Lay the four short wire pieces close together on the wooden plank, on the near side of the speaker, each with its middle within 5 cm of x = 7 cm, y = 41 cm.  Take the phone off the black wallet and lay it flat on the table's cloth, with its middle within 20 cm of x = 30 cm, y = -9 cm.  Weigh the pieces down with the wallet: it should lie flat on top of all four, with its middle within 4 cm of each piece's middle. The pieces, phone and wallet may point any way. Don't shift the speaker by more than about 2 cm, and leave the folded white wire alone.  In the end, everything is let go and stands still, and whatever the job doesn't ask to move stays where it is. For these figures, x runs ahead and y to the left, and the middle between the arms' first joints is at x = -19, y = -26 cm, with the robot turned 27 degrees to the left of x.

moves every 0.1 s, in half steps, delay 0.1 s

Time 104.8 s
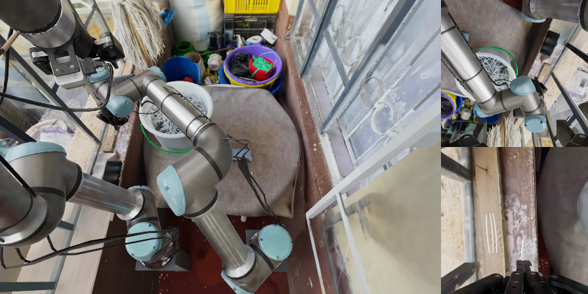C558 R376711402484599500599516499003 L423590355484587546406501466087

R436554553500490502497
R449560532
R462564519
R473560508
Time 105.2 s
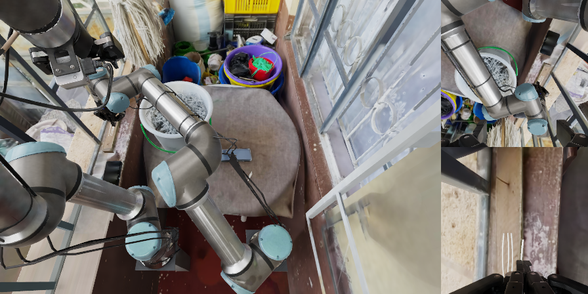C558 R368716410483599500598517506003 L423590355484587546406501466087

R482554505
R488540501
R492528499
R496520498
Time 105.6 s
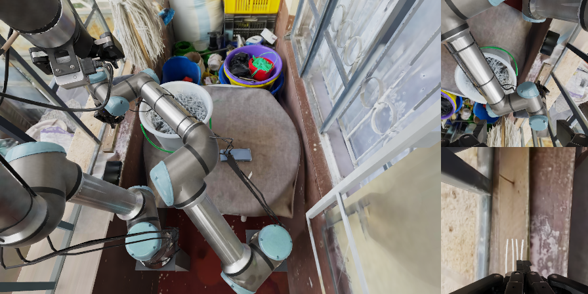C558 R366722411483598500598517506003 L423590355484587546406501466087

R498512498
R500510498
R500508498
R500508500
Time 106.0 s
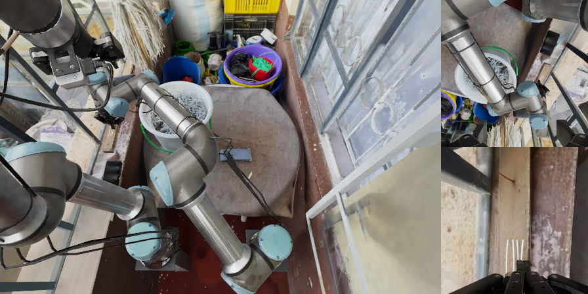C558 R365723410483599499598517506003 L423590355484587546406501466087

R500506500
hold
hold
hold
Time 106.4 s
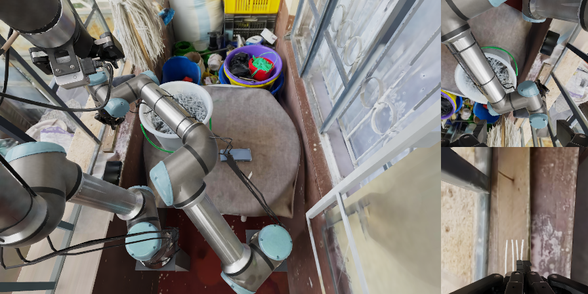C558 R365724410483599499598517506003 L423590355484587546406501466087

hold
hold
R500498500502500500514
R500498500502500500509
R500498500502500500509
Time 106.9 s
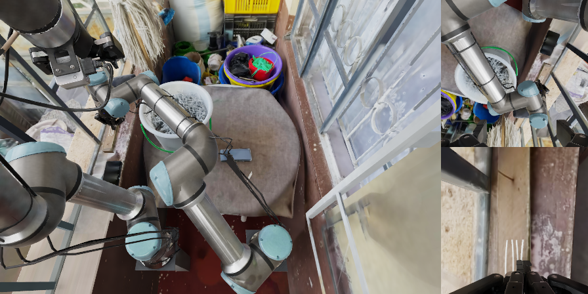C558 R365724410483599499598517506003 L423590355484587546406501466087

R500496500500500500509
R500494500
R500494500
R500494500
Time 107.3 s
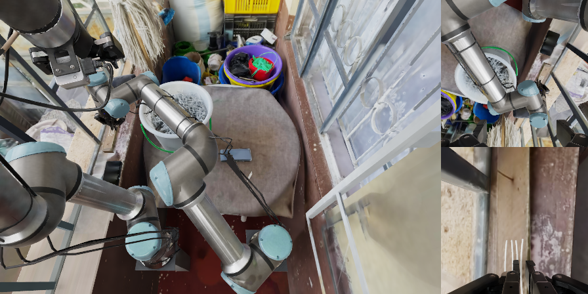C558 R365724410483599499598517506011 L423590355484587546406501466087

hold
hold
hold
hold
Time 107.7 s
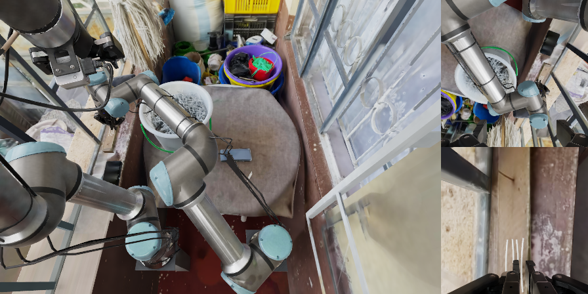C558 R365724410483599499598517506011 L423590355484587546406501466087

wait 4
R506478500
R512454499
R533436488500498496500
R550422480502498494500
R562428447503498492540
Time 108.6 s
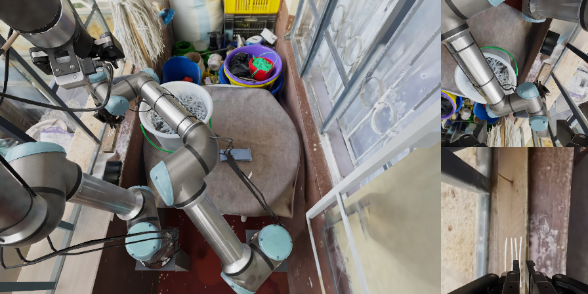C558 R367720410483599499598517506011 L423590355484587546406501466087

R570438419501500488540
R560458372501500486540
R545472333501500484540
R531484306501500482540
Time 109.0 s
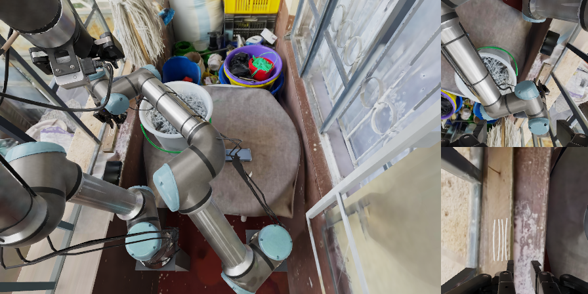C558 R374712402488599500599512507032 L423590355484587546406501466087

R522492289502500480540
R516498297501500482536
R511502306501500482536
R503514336501500486526
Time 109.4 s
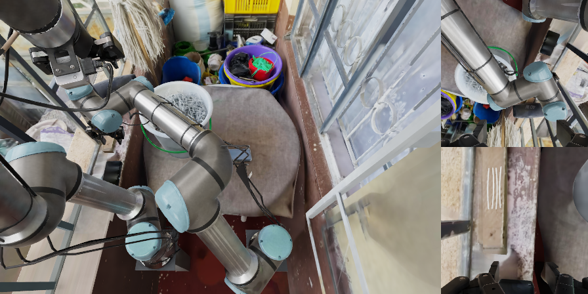C558 R377711378495600500600505507068 L423590355484587546406501466087

R494526363501500490512
R492532399500500494500
R487532429
R491524455
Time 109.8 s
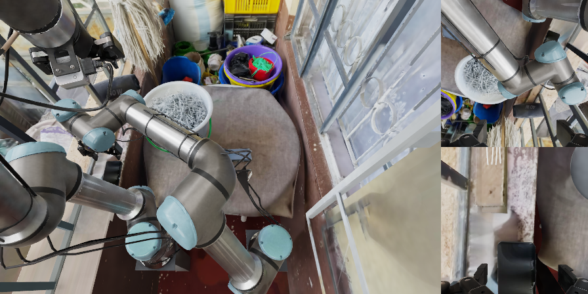C558 R377713361500600500600500507087 L423590355484587546406501466087

R494516473
R495508484
R499504490
R498502494
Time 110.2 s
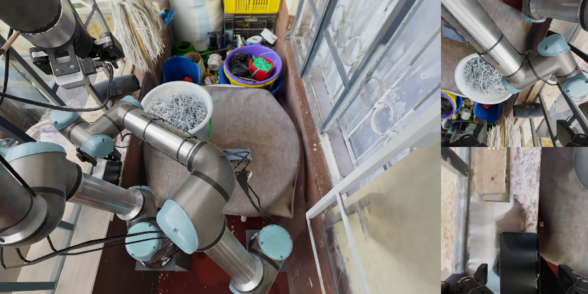C558 R376715357500600500600500507087 L423590355484587546406501466087

hold
hold
hold
hold
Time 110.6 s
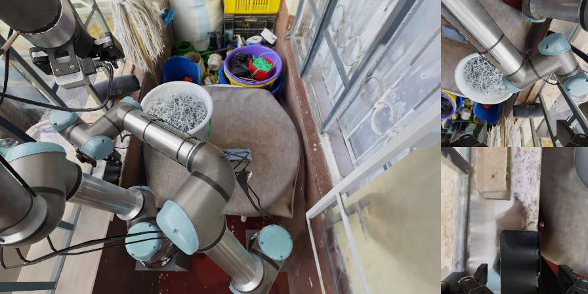C558 R376716356500600500600500507087 L423590355484587546406501466087

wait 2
R500518504500498500500
R502538506500496500500
R501556508
R501572508
R501574508
R502572506500498498500
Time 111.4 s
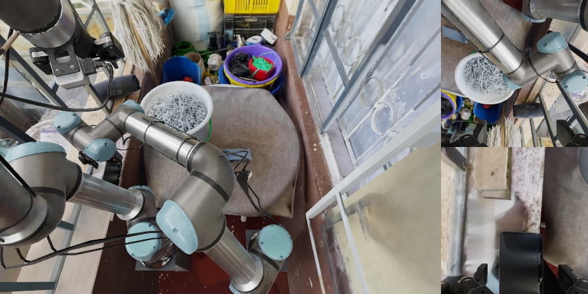C558 R376721357500600501600500508087 L423590355484587546406501466087

R502560504
R502550504
R500538502
R500528502
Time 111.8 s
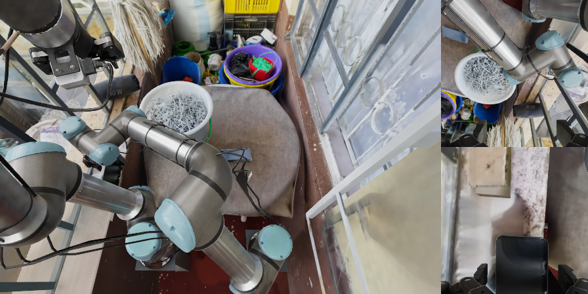C558 R376728357500600501600499509087 L423590355484587546406501466087

R500520500
R500514500
R500510500498498500460
R500508500498498500460
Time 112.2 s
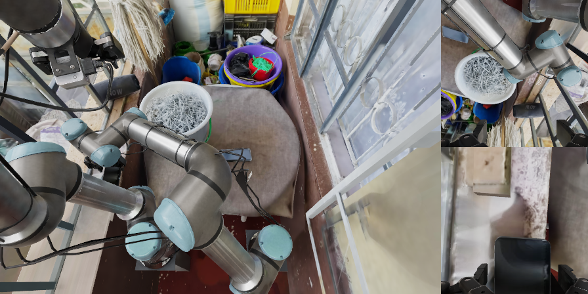C558 R376730357501600501600499509087 L423590355484587546406501466087

R500506500498498500460
R500506500
R502504502500500500460
R502504502500500500460
